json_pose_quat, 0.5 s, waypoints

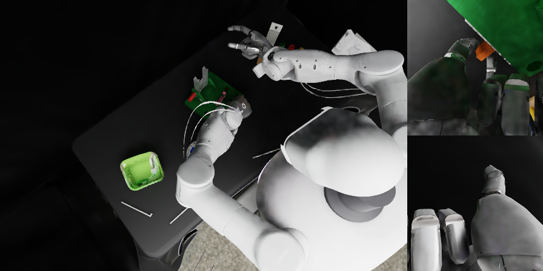R 623 -150 236, 60 80 -2, -69 53 48, 94, tips -58 -45 197, -57 -157 196, -22 -78 94, -2 -80 88, 17 -86 79. L 410 -41 28, 25 7 -97, 28 -96 0, 25, tips -50 80 190, -51 115 191, -27 82 91, -7 83 86, 12 89 76. Camera 222 258 1208, 16 -11 -98, -59 -81 -1
{"right": {"position": [0.623, -0.150, 0.236], "rotation": [0.528, -0.149, 0.698, 0.460], "gripper": 0.094, "thumb": [-0.058, -0.045, 0.197], "index": [-0.057, -0.157, 0.196], "middle": [-0.022, -0.078, 0.094], "ring": [-0.002, -0.080, 0.088], "little": [0.017, -0.086, 0.079]}, "left": {"position": [0.410, -0.041, 0.028], "rotation": [0.018, -0.981, -0.140, -0.130], "gripper": 0.025, "thumb": [-0.050, 0.080, 0.190], "index": [-0.051, 0.115, 0.191], "middle": [-0.027, 0.082, 0.091], "ring": [-0.007, 0.083, 0.086], "little": [0.012, 0.089, 0.076]}}

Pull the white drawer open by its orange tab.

{"left": {"position": [0.410, -0.041, 0.027], "rotation": [0.019, -0.982, -0.139, -0.129], "gripper": 0.000, "thumb": [-0.047, 0.087, 0.187], "index": [-0.047, 0.105, 0.188]}}
